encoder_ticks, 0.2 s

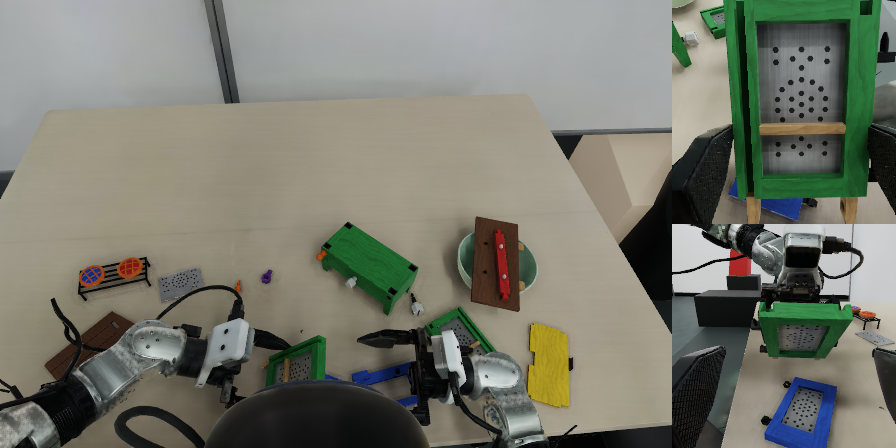R joints -15 -33 11 4 41 -7 80, 222 -55 116, 1 99 11, 100 -1 0, 82. L joints -51 73 -67 -2 -56 -11 -52, 233 56 87, -4 -92 -40, -100 4 1, 72. Camera 19 2 671, 63 -3 -78, -2 -100 2
1875,1667,2168,2098,2517,1970,2962,82,1468,2883,1290,2020,1408,1919,1454,72

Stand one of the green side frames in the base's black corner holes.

1870,1648,2202,2100,2547,1949,2945,82,1519,2840,1337,2004,1391,1888,1479,31
